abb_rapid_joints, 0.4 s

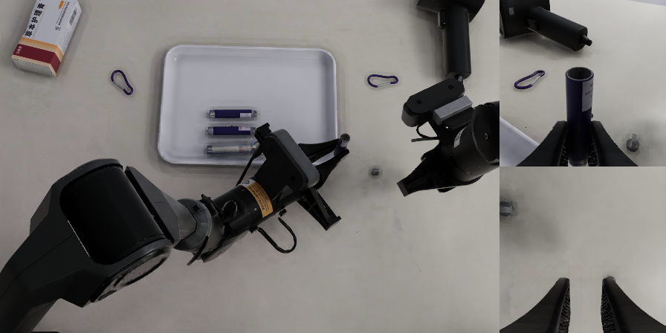R joints 10 92 -42 -1 40 -16, 266 -256 56, 11 5 -99, 45 -89 1, 19. L joints -56 132 -51 -1 -63 -2, 292 -117 58, 56 -79 -23, -82 -58 0, 12. Camera -6 11 856, 33 -1 -94, 1 -100 1
T_ROB_R: MoveAbsJ [9.6,92.4,-42.1,-0.9,39.8,-15.6], vmax, fine, tool0;
T_ROB_R: g_MoveTo 19.4;
T_ROB_L: MoveAbsJ [-56.3,132.1,-50.5,-1.0,-62.9,-1.7], vmax, fine, tool0;
T_ROB_L: g_MoveTo 11.5;

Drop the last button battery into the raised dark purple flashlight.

T_ROB_R: MoveAbsJ [3.0,98.8,-36.9,0.6,27.9,-21.3], vmax, fine, tool0;
T_ROB_R: g_MoveTo 20.2;
T_ROB_L: g_MoveTo 7.1;
